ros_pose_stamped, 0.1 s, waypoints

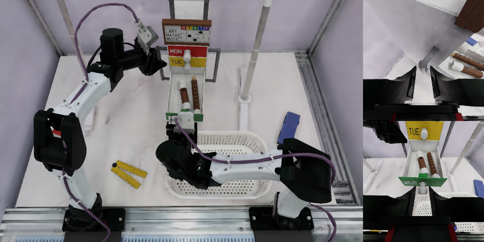R 256 6 205, 99 -6 -8, -6 -100 1, 36. L 481 82 259, 54 -80 -26, -84 -54 -9, 37. Camera -175 0 944, 51 2 -86, 0 -100 -2
right_pose: {position: {x: 0.2562, y: 0.0060, z: 0.2054}, orientation: {x: 0.735, y: -0.018, z: 0.677, w: 0.025}}
right_gripper: {position: 0.0359}
left_pose: {position: {x: 0.4813, y: 0.0825, z: 0.2587}, orientation: {x: 0.683, y: -0.404, z: 0.549, w: 0.261}}
left_gripper: {position: 0.0372}

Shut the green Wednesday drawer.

right_pose: {position: {x: 0.2590, y: 0.0055, z: 0.2067}, orientation: {x: 0.734, y: -0.020, z: 0.678, w: 0.026}}
right_gripper: {position: 0.0364}
left_pose: {position: {x: 0.4805, y: 0.0824, z: 0.2583}, orientation: {x: 0.687, y: -0.403, z: 0.544, w: 0.265}}
left_gripper: {position: 0.0000}
